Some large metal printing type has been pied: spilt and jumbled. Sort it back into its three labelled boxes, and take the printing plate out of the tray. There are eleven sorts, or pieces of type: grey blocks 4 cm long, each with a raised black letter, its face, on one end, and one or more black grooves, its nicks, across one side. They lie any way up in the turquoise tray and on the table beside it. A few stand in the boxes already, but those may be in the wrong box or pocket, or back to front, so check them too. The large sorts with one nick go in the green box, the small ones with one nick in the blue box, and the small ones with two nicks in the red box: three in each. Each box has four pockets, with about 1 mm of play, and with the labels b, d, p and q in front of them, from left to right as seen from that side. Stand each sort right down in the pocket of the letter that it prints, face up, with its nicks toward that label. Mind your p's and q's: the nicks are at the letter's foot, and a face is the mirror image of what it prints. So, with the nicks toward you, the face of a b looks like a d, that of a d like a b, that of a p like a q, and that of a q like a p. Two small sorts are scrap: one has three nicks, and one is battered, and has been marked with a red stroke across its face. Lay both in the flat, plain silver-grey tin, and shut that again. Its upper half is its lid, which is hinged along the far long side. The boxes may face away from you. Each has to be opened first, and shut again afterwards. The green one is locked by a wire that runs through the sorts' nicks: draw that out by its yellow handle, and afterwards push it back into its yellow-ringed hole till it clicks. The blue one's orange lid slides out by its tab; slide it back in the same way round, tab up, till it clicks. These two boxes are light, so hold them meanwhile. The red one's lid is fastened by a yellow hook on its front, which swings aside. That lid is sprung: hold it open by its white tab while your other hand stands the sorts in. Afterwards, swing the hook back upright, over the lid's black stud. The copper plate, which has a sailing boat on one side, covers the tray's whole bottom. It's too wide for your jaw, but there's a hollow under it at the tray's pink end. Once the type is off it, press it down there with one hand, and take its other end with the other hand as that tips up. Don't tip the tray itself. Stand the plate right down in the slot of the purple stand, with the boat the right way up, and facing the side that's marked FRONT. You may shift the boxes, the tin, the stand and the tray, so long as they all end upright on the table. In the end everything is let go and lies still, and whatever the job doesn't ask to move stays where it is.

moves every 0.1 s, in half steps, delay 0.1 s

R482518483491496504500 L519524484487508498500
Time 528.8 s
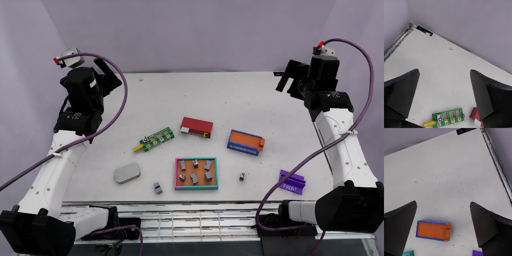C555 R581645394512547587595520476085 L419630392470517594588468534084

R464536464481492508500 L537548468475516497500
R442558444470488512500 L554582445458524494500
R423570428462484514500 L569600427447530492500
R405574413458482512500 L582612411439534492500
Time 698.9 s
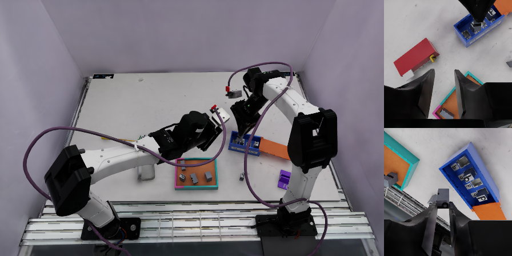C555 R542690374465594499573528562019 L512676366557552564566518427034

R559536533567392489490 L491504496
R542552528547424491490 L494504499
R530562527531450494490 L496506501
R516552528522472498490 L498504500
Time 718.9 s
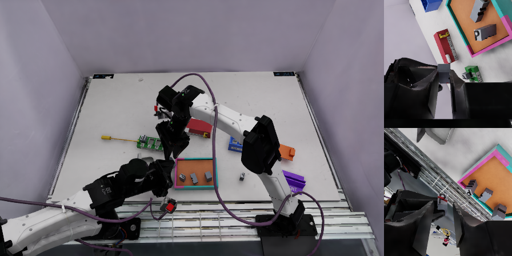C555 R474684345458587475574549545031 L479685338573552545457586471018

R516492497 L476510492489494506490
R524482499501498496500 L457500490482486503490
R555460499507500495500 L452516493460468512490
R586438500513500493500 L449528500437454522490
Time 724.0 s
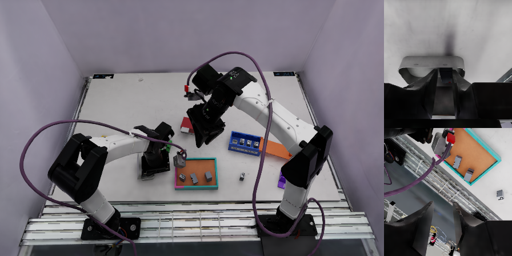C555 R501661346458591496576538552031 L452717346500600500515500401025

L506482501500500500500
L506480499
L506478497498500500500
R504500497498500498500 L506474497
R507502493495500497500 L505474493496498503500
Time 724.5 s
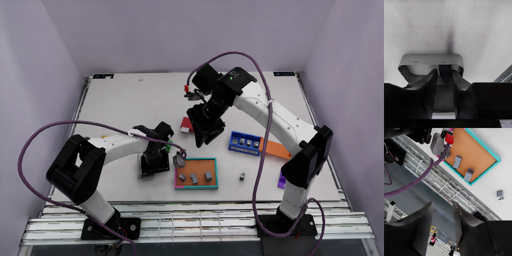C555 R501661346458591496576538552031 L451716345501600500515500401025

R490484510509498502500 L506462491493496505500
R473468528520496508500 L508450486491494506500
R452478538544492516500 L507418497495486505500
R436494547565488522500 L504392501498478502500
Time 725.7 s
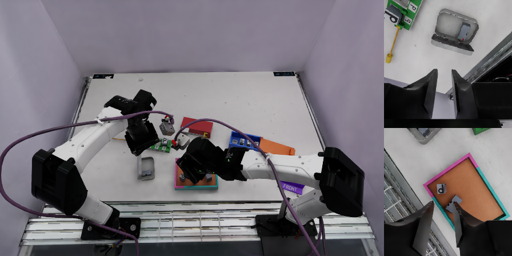C555 R489696335438570535554505584031 L445687352504600508544505411025

R448482528525502526500 L500526498498492500500
R458476526518504519500 L503512507502492500500
R474488515512502510500 L503504507502494500500
R483498509509500504500 L503504506502494500500
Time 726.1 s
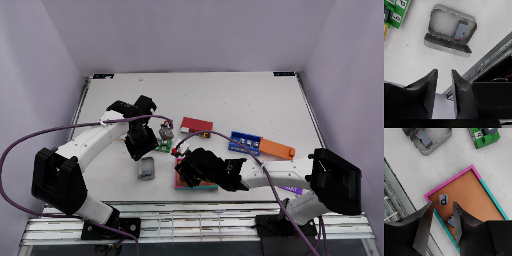C555 R485696337431560542553502585031 L444691350503600506546504411025

R487504507506500501500 L503504504500494500500
R489508504 L501504504500494500500
R492508502 L500504502
R494504501
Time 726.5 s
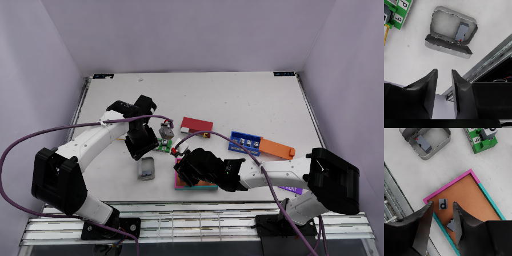C555 R483697337431558543554501584031 L444691351504600507547504412025

R496496501
R498496502
hold
hold
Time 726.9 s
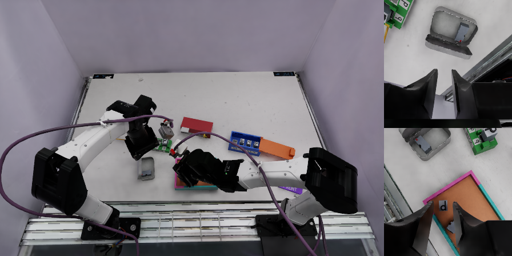C555 R483697338431557544554500584031 L444691351504600507548504413025

hold
R496504501500500502500 L506486491493486497500
R492510502501498506500 L515468481487472494500
R494524501 L540452488479436486500
R498538498500498502500 L565438501473406477500
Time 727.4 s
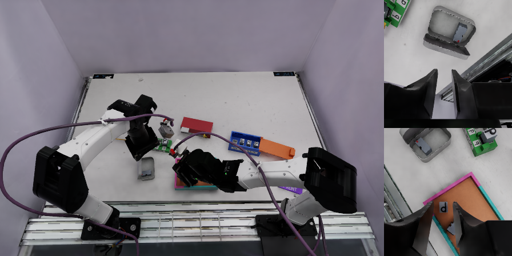C555 R482697338430556544554500584031 L445690350504600504554502416025

R502542498498498498500 L586440514462378475506
R502536498 L595444518454364474506
R500520498 L600448519446358476507
R500510498 L602446519443358479500
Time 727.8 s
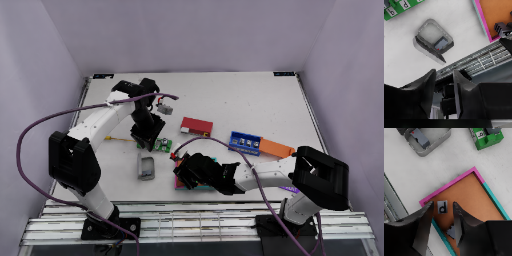C555 R483703338431558544553500585031 L456683356515599496588485456031

L594452522448374482500
L587458528454390485500
R502504498 L565478510463424489500
R504506497 L547496491472452493500
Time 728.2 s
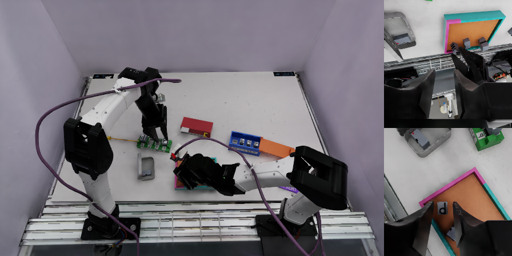C555 R482704338430556544553500585031 L469679362528595488595474516033

R504506497498498498469 L527498482481474496500
R502504498498498498469 L517496484487488496500
R500502498500500498479 L512494489493494497500
R500502500500500498486 L510494490
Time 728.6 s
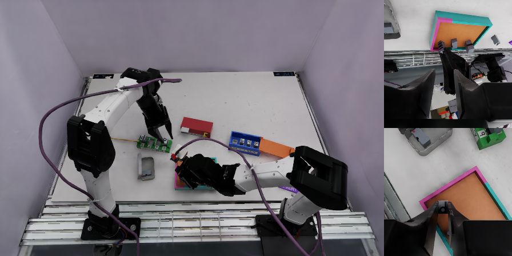C555 R483704337430557543553500585015 L472680362531594485591475533033

R500500502500500498486 L508494490
R500500500500500498486 L506494491
R506506499499500496490 L506494491
R509512496498500492490 L504496491
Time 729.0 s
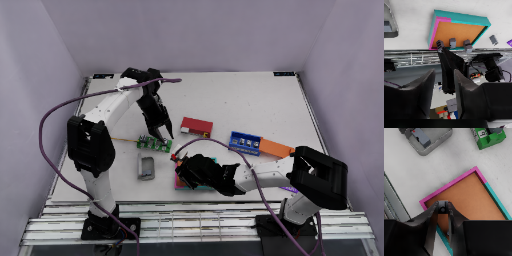C555 R483704337430557543553500585015 L472679362532594484591475534033

R502482500509490492490 L503496493
R494452503519480492490 L501496494
R492436520546458483490 L499498496
R487422537567440477490
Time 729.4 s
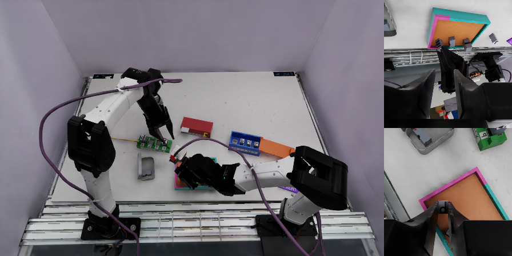C555 R483704337430558542548495588015 L473679361532593484591475534033

R474402542591422478490
R464392544608410479490
R461390538619406481490
R457384539625404484490
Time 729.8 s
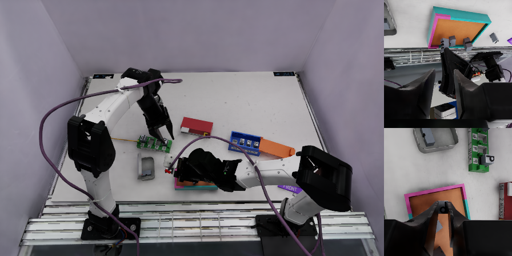C555 R482698341425556536512458590015 L473679361532593483591475534033

R454378544629412491490
R452374548630418497490
R460386545615434504490
R471402538597448507490
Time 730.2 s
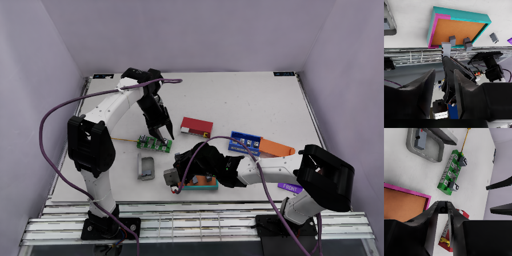C555 R478689347416547529474420553015 L473679361532593483591475534033

R482446522566466505490
R489490508539478503490
R494510499520488500490
R498508498511492502490
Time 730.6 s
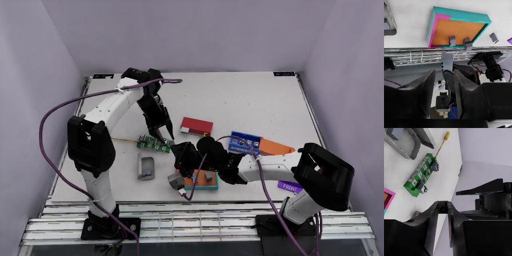C555 R475683351411538527467408521015 L473679361532593483591475534033

R498490500507496505490
R496478503506498509490
R498480502503498507490
R498482502502498508490
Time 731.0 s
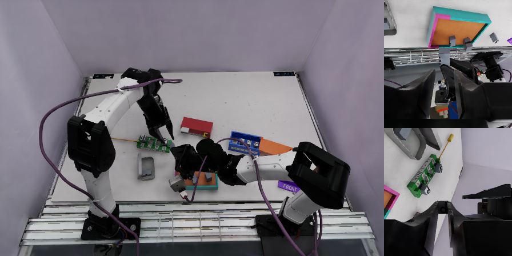C555 R475685351411538526466408518015 L473679361532593483591475534033

R500486502
R500488502
R500492500
R500494500
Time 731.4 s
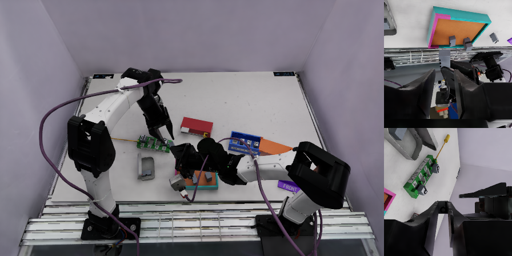C555 R475684351410536525468407517015 L473679361532593483591475534033

R502494500
R502496500
R502496500
R502496500
R500496500
hold
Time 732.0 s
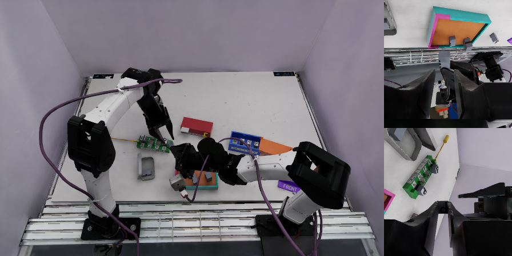C555 R475684351410535525468407517015 L473679361532593483591475534033

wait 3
L505508503
L507516505504498499500
L511528502
L512536498500498500500
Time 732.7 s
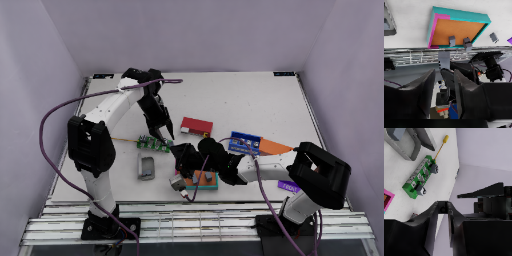C555 R475683351410535525468407517015 L473680361532593483591475534033

L509534494
L507526495
L506518497
L504508499
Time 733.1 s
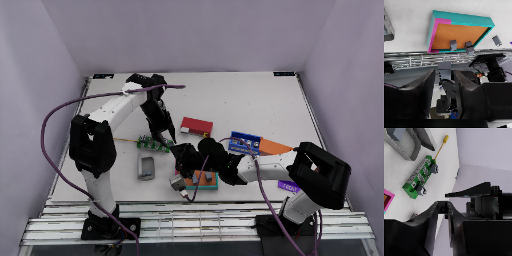C555 R475683351410535525468407517015 L475685360531593482591476534033

hold
hold
hold
hold
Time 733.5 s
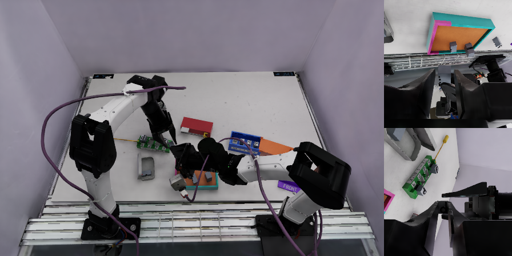C555 R475683351410535525468407517015 L475686360532593482591476534033

hold
hold
L500502498498500500467
L500504498498500500467
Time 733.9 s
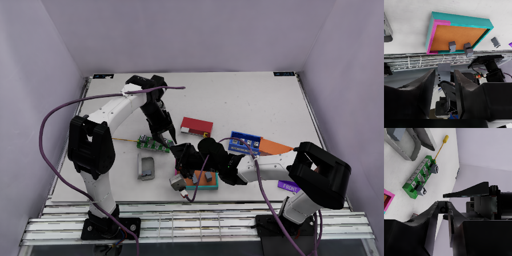C555 R475683351410535525468407517015 L475685360532593484590475535027

L500504498498502500478
L500504500498502500482
L500502500498502500482
L500502500498502500482
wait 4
R500500500502500500517
R500500500502500500517
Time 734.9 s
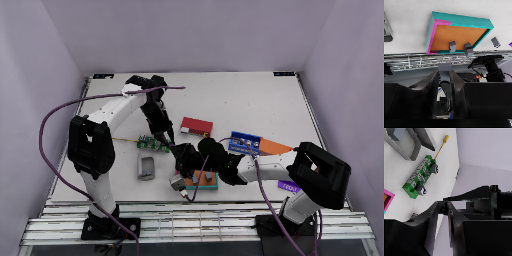C555 R475683351410535525468407517015 L475685360532593484590475535019

R500498500500500500516
hold
hold
hold
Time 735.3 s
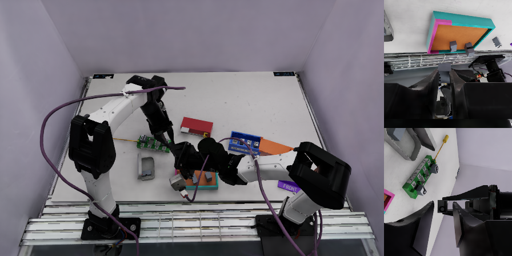C555 R475683351410535525468407517031 L475685360532593482591476534019

hold
R502504502500502498500 L497500496
R505506503499504496500 L494500491498504500490
R516502487495504497500 L484492503506516501490
R527496472493504497500 L474482513516528501490
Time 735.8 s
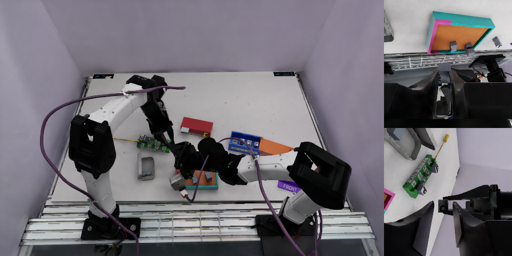C555 R475684351410536526468407517031 L475685360531593482591476533019

R560496494485518497500 L466498513529562502490
R589514517476530492500 L461520508542592506490
R613522555466544492500 L452548503545620512490
R627522587462556491500 L446564506550638515490
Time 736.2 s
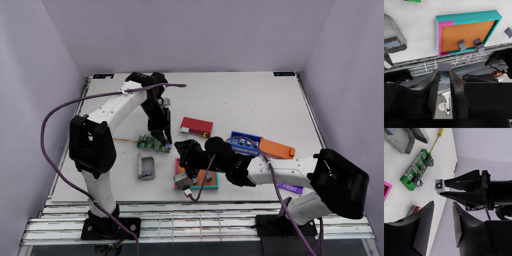C555 R482677351411534531472407522031 L472684361528595486596472504019

R631522599462560493500 L443572509550648517490
R622520592462556495500 L440572514551654519490
R587510571471542498500 L446562515550652517490
R559500554480530500500 L452550515550650515490
